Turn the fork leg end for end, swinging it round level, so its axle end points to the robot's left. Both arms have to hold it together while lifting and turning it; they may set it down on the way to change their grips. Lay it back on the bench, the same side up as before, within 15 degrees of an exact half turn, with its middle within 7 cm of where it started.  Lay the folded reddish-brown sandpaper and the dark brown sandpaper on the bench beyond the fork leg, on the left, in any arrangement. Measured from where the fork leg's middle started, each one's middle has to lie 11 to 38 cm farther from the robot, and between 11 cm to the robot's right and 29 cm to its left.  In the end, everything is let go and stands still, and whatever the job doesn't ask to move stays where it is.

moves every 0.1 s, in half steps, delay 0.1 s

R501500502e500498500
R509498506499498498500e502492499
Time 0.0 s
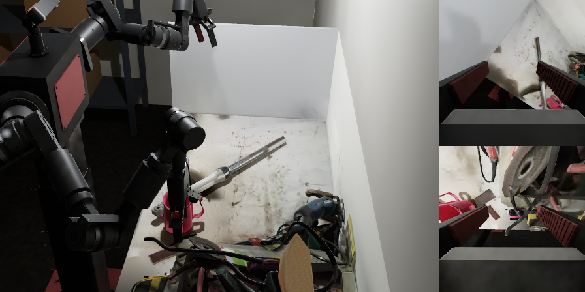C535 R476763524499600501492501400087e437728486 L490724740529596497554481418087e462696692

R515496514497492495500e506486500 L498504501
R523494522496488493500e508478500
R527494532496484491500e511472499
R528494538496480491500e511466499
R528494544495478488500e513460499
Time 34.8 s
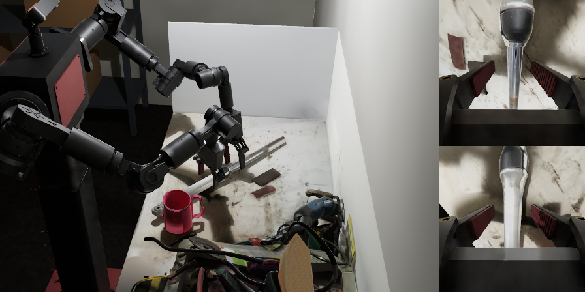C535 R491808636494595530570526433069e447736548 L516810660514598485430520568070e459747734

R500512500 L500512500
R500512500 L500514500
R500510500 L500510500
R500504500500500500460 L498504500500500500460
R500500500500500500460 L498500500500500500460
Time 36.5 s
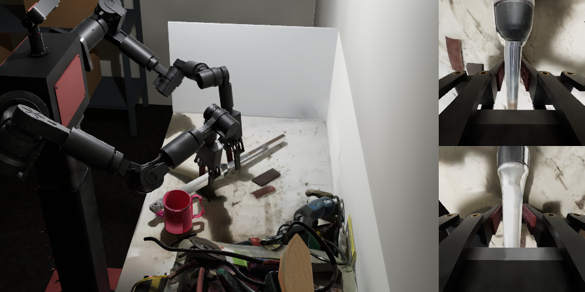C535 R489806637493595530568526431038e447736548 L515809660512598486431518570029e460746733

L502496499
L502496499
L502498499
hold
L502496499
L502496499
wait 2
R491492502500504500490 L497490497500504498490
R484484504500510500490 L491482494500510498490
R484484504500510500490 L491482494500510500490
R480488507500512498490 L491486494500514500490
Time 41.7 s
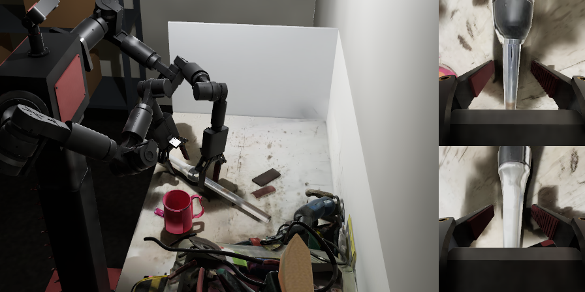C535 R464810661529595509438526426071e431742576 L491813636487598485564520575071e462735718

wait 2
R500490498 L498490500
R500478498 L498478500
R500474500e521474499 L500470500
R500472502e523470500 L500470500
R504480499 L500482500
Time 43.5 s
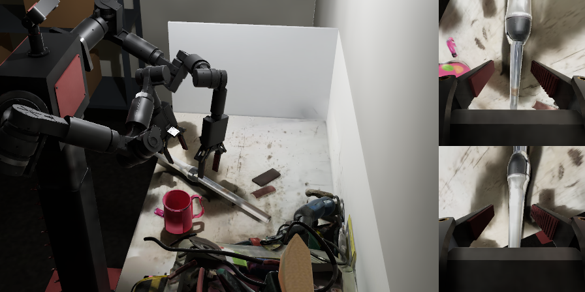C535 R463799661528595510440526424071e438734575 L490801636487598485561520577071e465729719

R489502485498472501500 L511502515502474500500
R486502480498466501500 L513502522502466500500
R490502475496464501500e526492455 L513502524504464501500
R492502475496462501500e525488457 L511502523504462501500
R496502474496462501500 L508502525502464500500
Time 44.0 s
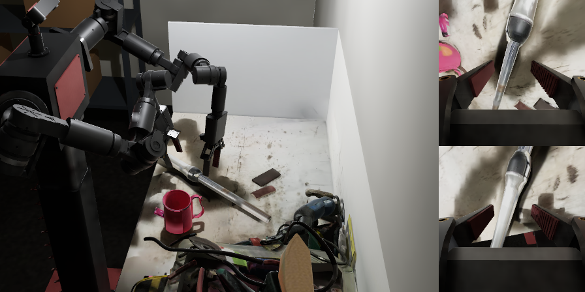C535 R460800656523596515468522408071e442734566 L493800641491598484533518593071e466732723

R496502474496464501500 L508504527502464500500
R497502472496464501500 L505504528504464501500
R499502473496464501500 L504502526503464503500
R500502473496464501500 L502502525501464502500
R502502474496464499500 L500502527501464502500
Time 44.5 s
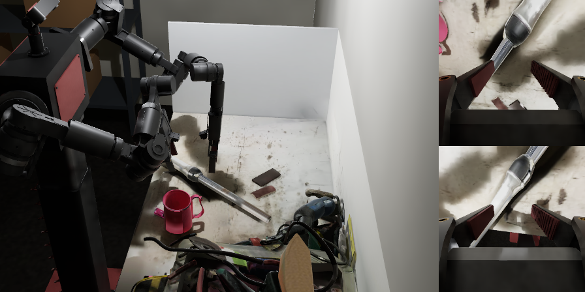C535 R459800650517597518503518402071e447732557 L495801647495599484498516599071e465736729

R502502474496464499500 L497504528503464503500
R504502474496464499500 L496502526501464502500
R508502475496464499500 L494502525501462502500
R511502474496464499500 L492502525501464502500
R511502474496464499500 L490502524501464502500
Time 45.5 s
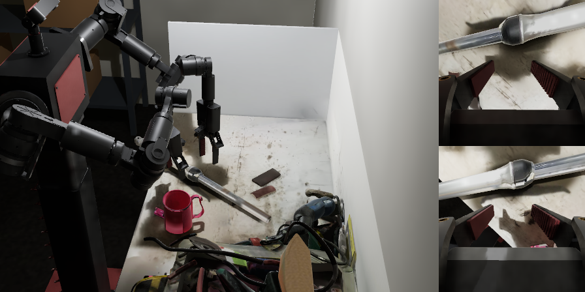C535 R463801638506598520569510429071e452726542 L490801660501599485432512572071e460746738

R519502482499464498500 L481502518501464502500
R521502483499466498500 L480502516500464502500
R522502485497466497500 L476502513499464504500
R524502487497464497500 L476502513499464504500
R523500489499464496500 L477502511499464504500
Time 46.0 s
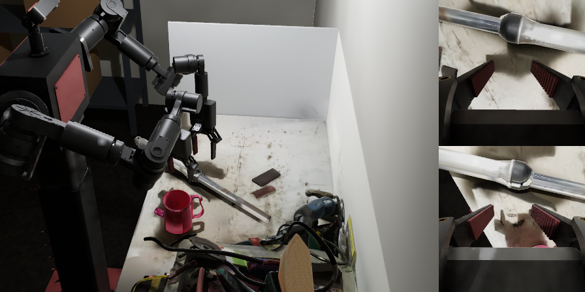C535 R468802634502598519591506458071e453723539 L486801664503599486410509543071e456751740

R525500490499464496500 L475504508498464501500
R525502492499464496500 L474502506498464501500
R526502494501464496500 L474502506499464504500
R526502496500464498500 L474502504499464504500
R526502496499466498500 L473502501498464501500
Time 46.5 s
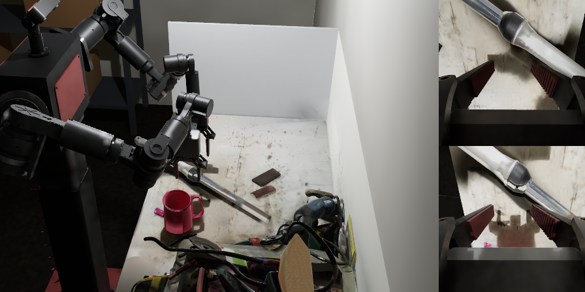C535 R475802632499598519600502494071e454721538 L479801666506599486401507508071e450757739

R525500500501466496500 L471502499498464501500
R527498500501464496500 L472502497497464503500
R524498504501464496500 L474502496497464503500
R523498506501468496500 L475502494498466501500
R516500504500482498500 L483502494498480500500
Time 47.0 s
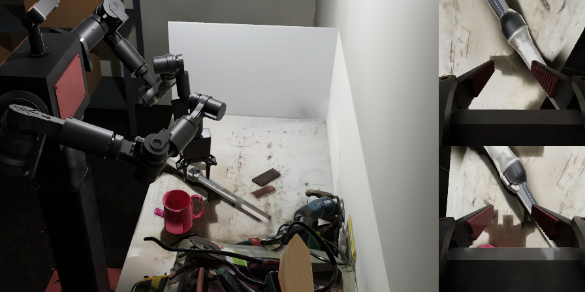C535 R482802631497598519596498528071e455718540 L473801665509599486404505473071e444762736

R513500505500482498500 L485502494498484500500
R515498508502474499500 L483502494498476501500e493504496
R515498508502478499500 L483502494498476501500e498502500
R513498507500480498500 L487502495500480500500
R511498507500480498500 L487502495500482500500
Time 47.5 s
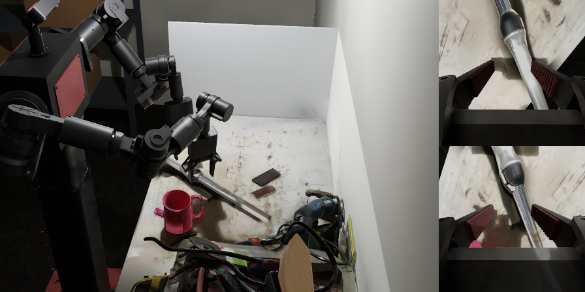C535 R485802633495598519588495547071e455717544 L470802664512598486411504454071e441764734

R510498509502482499500 L487500493498482501500
R511500507502484499500 L489500493498484501500
R505500503500492500500 L493502496500492500500e510494509
R503498503500494500500 L493502496500492500500e514492510
R505498505500488498500 L494500499500488500500
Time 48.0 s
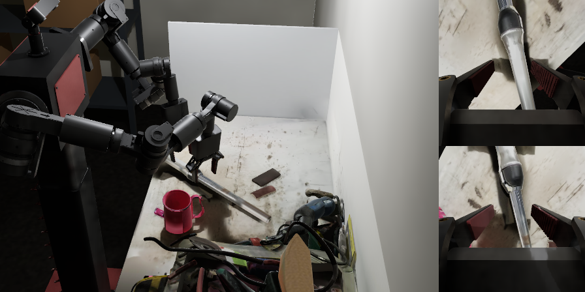C535 R487802634493598519581494558071e455716547 L466803663512599488418503443071e440764732

R507500506500488498500 L495500497498488500500
R507500506502490500500 L495500495498490500500
R505498505502490500500 L495500495500490500500e508494502
R505498505500492500500 L495502497500492500500e511492505
R505500505500492500500 L496502499500494500500
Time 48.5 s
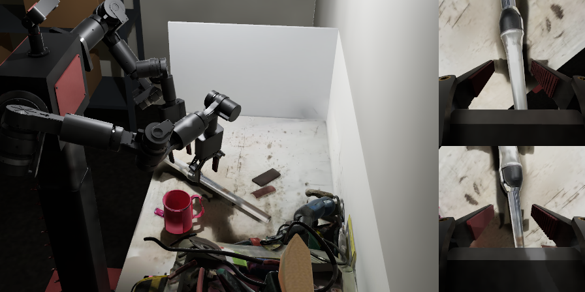C535 R489801636492598520575493566071e454715549 L465802662513598488424502435071e440764732

hold
R501500502500496498500 L497500497500496500500
R503498503500494498500 L497500497500492500500e509494504
R503500503500492500500 L497500497500492500500e513492505
R503500503500492500500 L499500498500494500500
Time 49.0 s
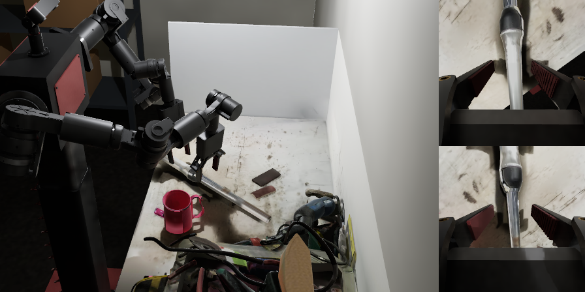C535 R490801636491598519570492571071e454715551 L464802661514598488429502430071e441763732

R503498503500494500500 L499500496498494500500
R503500503500494500500 L497500497498494500500
R503500505502494499500 L495500497500494500500
R501500504502494499500 L495500495500494500500e510492500
R501500502500492500500 L497502495500492500500e514490503
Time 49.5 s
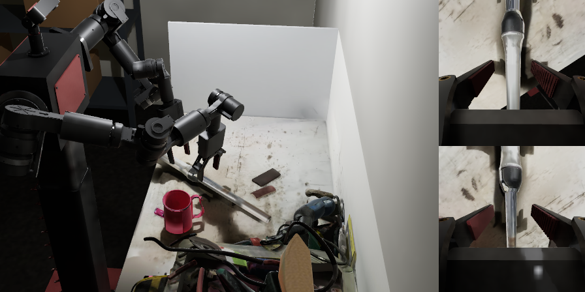C535 R490801638491598520566491575071e454714553 L463802660515598488433501425071e442763732

R503500503500494500500 L498500500
hold
hold
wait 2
R498512501 L500510502501500504500
R497524503501502502500 L501518504501502511500
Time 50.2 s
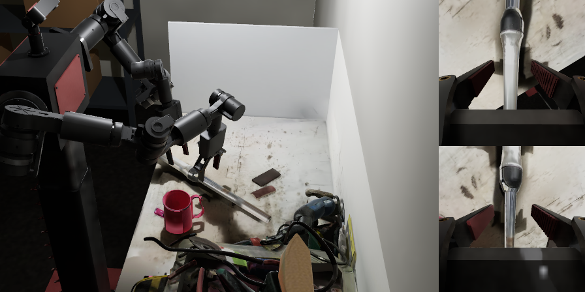C535 R491801638491598520564490576071e454714554 L463803660514598489435501424071e443762732

R497528503501504502500 L500520506503504513500
R496528501 L500518506503502511500
R498516500 L499510504502502507500
R498514500 L500512502e511494515
R500518500 L500518500e510496519
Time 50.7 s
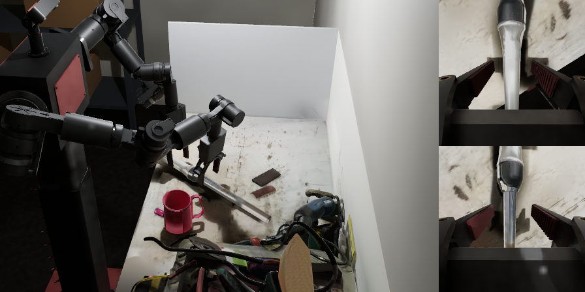C535 R491807639490597521565490575071e453717554 L463807661506599490433497426071e444762733

R500522500 L501520502
R500520500 L500518502
R498514500 L500514500
R498512500 L500514500
R500514500 L500514502
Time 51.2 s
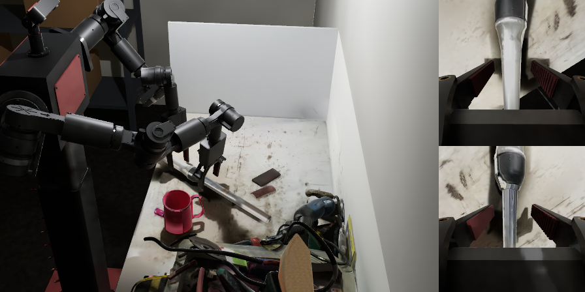C535 R491811639490597521565491575071e452718555 L463810660506599490433497426071e444762736

R500510500 L500510502
R500504498500502502460 L500504502500500500460
R500500498500502502460 L500500500500500500460
R500500500500500500460 L500500500500500500460e507496506
R500500502500500500460 L500500500500500500460e507496506
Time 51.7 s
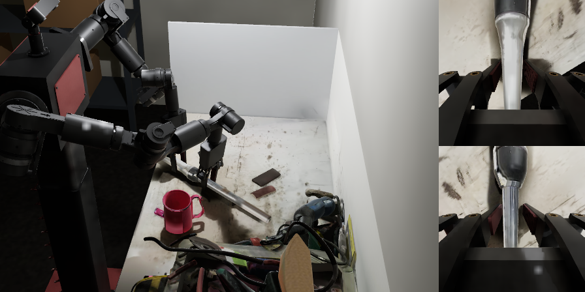C535 R490813638489597520566492575028e452719555 L463812661507599490434497425038e444762736

R501500502500500500473 L500500500500502500462
R501500502500500498473 L500502500500502500462
R500500500502500499473 L500502500500502500462
R500494500 L498494500
R501486502 L498488500
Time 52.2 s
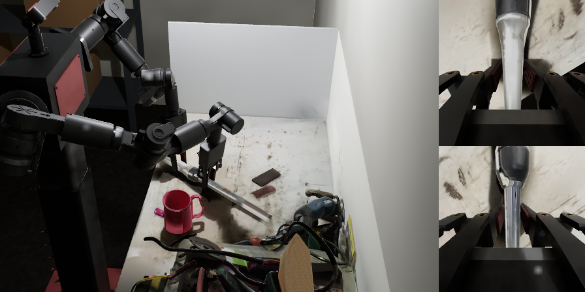C535 R490813638490597521566491575028e452719555 L463812661507599490434497425038e445761737

R501478502 L500480500
R500472502 L502474500
R499470504 L500470498
R500480502 L500482498
R500492502 L502494499
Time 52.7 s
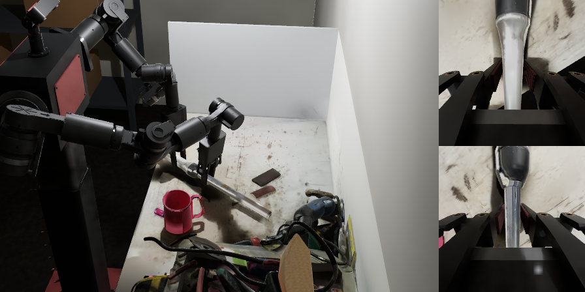C535 R490808638490597521566491575028e453717554 L463807661506599491434497425038e446760735

R497498503
R497498503
R500496502
hold
hold
R497498503
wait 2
R502486500500502500490 L503490503
R504476501 L509478504500504500490
R506472501500504500490 L512472503
R508472502 L510474502500506500490
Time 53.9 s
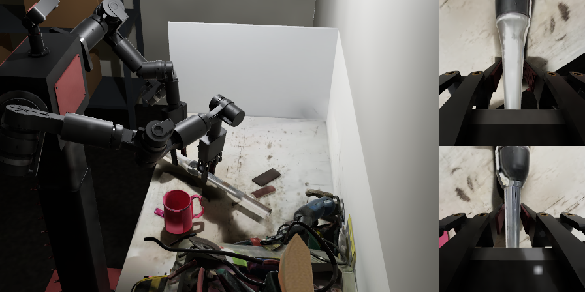C535 R491804638490597521567492573028e453716554 L464803662506599491432497426038e448758734

R508472500500506500490 L510474502500508500490
R508474500500508500490 L512474503500508500490
R508474500500506500490 L514474503500508500490
R506472500500506500490 L512476503500508500490
R506474500500508500490 L514476503500508500490
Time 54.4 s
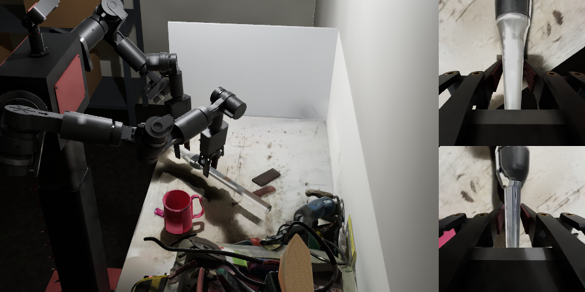C535 R492798638491597521571492570028e454713554 L467797663505599491428497430038e452754733

R508474500502508500490 L515476506500510500490
R508474500502508500490 L515476506500510500490
R506474501500508498490 L515476506500508500490
R506476501500508498490 L515476506500510500490
R506476500500510500490 L515478506500510500490
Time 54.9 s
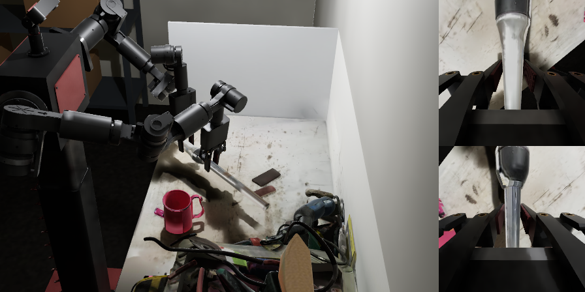C535 R494792637493597521577492563028e455710552 L471790665504599491422497437038e456750733

R506476500500510500490 L517478506498512500490
R506478500500510500490 L517478506498512500490
R506478500502512500490 L518480509500512500490
R504478501502514499490 L521480507500514500490
R504480501500514498490 L521480507500514500490
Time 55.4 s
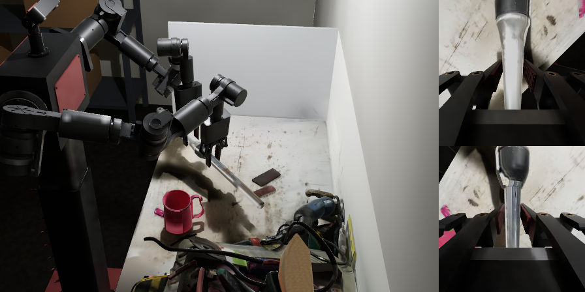C535 R495786637495597522584492553028e456708551 L476785667503599490415497447038e459746734

R506480501500512500490 L518482509500514500490
R504480501500514500490 L520482509500514500490
R504482501500516498490 L522484510500516500490
R502482500500516498490 L521484507500518500490
R502482500500516500490 L521484507500516500490
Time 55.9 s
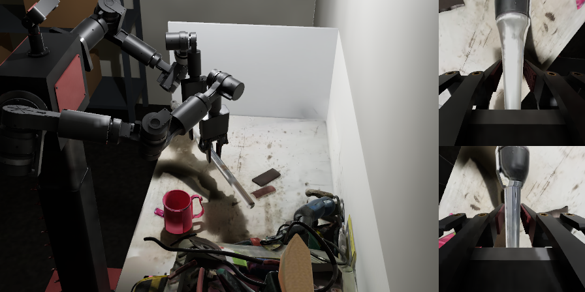C535 R496782637499597522591492540028e456706549 L481781669501599490408497461038e463741736

R501484502500518500490 L523484508500518500490
R501486502500520498490 L524486510500520500490
R500486502500518498490 L523488508500520500490
R500488502502518500490 L523488508500520500490
R499488504502520500490 L525488508498520500490
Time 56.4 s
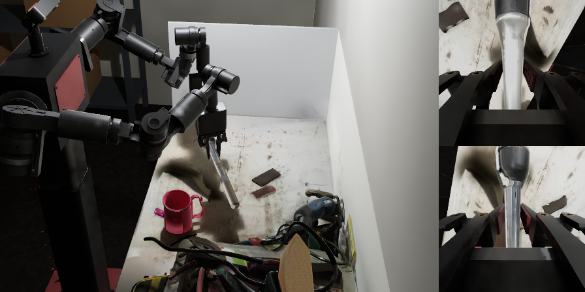C535 R496778637503597522597492522028e457706547 L487777671499599490402497478038e466736738

R497488505500520498490 L523490506498522501490
R497490505500522498490 L525490506500522502490
R496490507500522498490 L527490507500522500490
R496490507500522498490 L525492506500522500490
R496492509500522500490 L526494504500522500490
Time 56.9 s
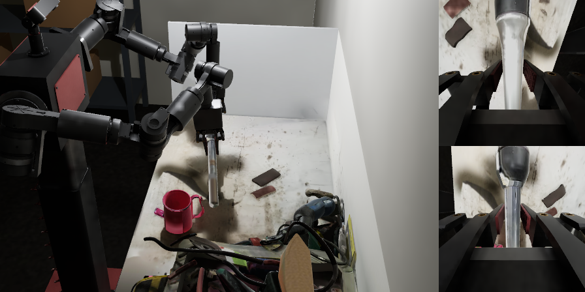C535 R494776638508597521600492500028e457705547 L494775673497599489400497501038e469731740

R496494509500524500490 L528494505500524500490
R494494509500524498490 L525494506500524500490
R493494511500526498490 L524496504500526500490
R493496511500526500490 L526498502500526502490
R493498513500528500490 L528498503500528502490
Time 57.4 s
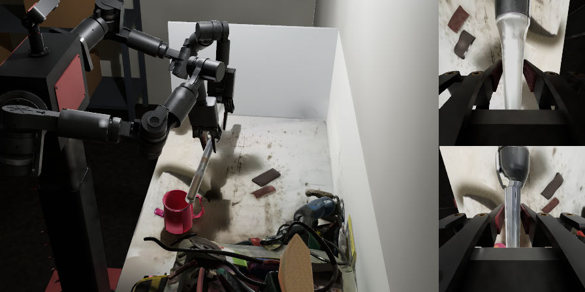C535 R493775640513597518596492475028e456705550 L501774674494599490403497526038e471726740

R492498515500528498490 L526498502500528500490
R491498518500528498490 L527500500500528500490
R491500518500530498490 L527502499500530500490
R491502520500532500490 L528502497500532500490
R491504520498532500490 L526504496500532500490
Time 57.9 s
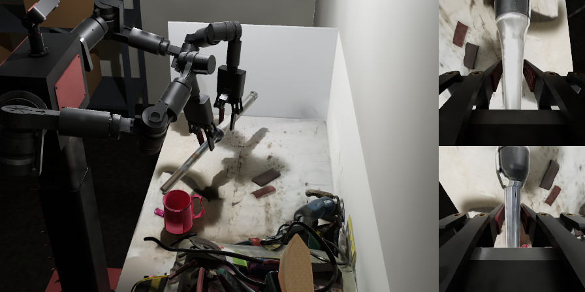C535 R490775644518597514585492448028e455706555 L508774674491599492415497553038e473721737

R494512517498524500490 L517514496500522500490
R497522514500514498490 L511522497502514500490
R497526512500512498490 L509526498501512502490
R496526509500512500490 L509526498500512502490
R498526508500510500490 L507526498500508500490
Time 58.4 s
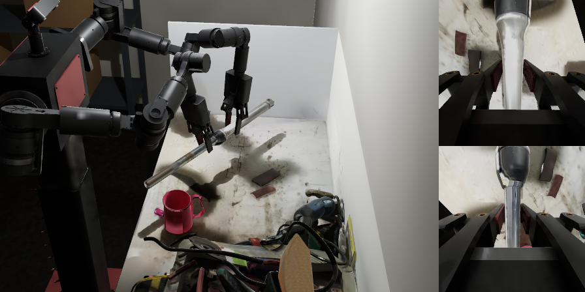C535 R489780647520597510574492433028e453707561 L513779673490599493426497567038e473719735

R500528506500508500490 L504528499500506500490
R501528504500506500490 L502530499500506500490
R499528504500508500490 L502530499500506500490
R499528504500508500490 L502528499500506502490
R499528504500506500490 L502530499501506502490
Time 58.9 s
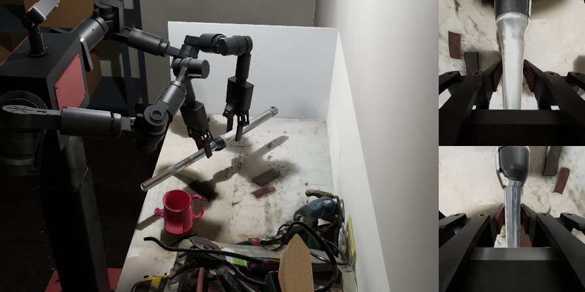C535 R488787648521597509570492429028e452711563 L514786673490599494430497572038e472722734

R501526504500506500490 L502528500502504500490
R501526504500506498490 L500528500500504500490
R499528504 L500528498
R500528502500504500490 L500530498500504500490
R501526504500506500490 L500528498500504500490
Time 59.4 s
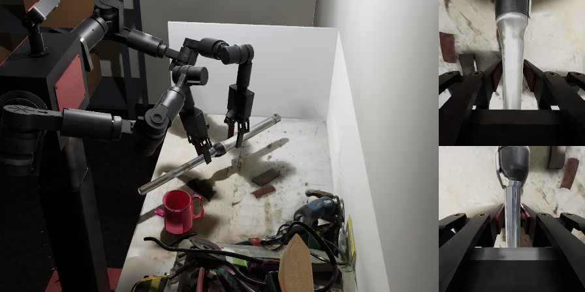C535 R488794649521597508567492426028e451714564 L515794673490599495434497575038e471724733

R501528504500506500490 L500528500500506502490
R501528502500506500490 L502530500
R501528502 L502530500500504500490
R499526504500504500490 L500528498
R501516502 L498518500
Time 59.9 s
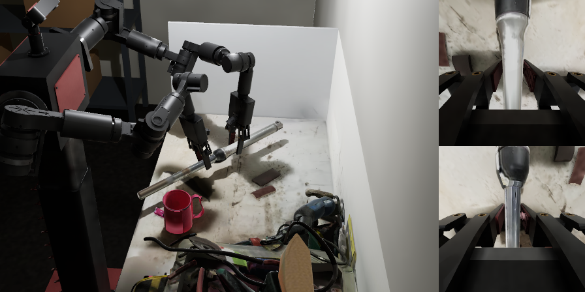C535 R488801650521597507564491424028e449717566 L515801673489599495436497577038e470726733

R502514500 L500516500502504500490
R501518502500504498490 L500518500
R502520500 L500518498
R500516502500504500490 L500518500500502502490
R502510500 L498512500
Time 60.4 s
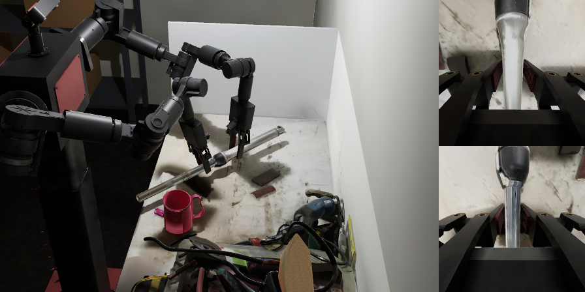C535 R488806650522597506561491422028e448719567 L516805672489599495439497579038e470727732

R501510502 L498512500
R501512502 L500514500
R502512500 L500512500500500500490
R502508500 L498510500
R502506500 L498510500
